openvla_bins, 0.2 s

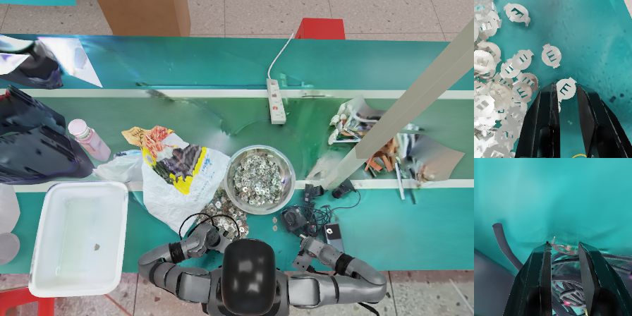R 255 318 1098, 7 23 97, -86 -48 18, 20. L -51 325 1081, 28 52 81, -51 79 -34, 16. Camera 1149, 2 -37 -93

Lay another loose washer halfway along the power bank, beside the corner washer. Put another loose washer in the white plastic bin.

128 129 120 121 126 125 0 110 119 119 125 107 100 0
